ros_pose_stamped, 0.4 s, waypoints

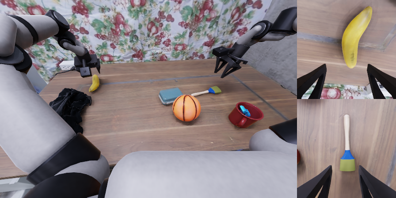R 515 -290 135, -6 25 -97, 97 23 0, 44. L 585 379 96, 25 8 -97, -31 95 0, 68. Base. Camera 64 61 416, 70 0 -72, 0 -100 0
right_pose: {position: {x: 0.5152, y: -0.2896, z: 0.1353}, orientation: {x: -0.613, y: -0.779, z: -0.081, w: 0.104}}
right_gripper: {position: 0.0436}
left_pose: {position: {x: 0.5855, y: 0.3789, z: 0.0957}, orientation: {x: -0.154, y: 0.979, z: 0.021, w: 0.129}}
left_gripper: {position: 0.0680}
base: {forward: 0.0000, left: 0.0000, turn_left: 0.000}

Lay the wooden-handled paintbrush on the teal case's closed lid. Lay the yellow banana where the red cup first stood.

right_pose: {position: {x: 0.5148, y: -0.2884, z: 0.0839}, orientation: {x: -0.613, y: -0.778, z: -0.078, w: 0.110}}
left_pose: {position: {x: 0.5862, y: 0.3818, z: 0.0748}, orientation: {x: -0.152, y: 0.980, z: 0.020, w: 0.124}}
left_gripper: {position: 0.0683}
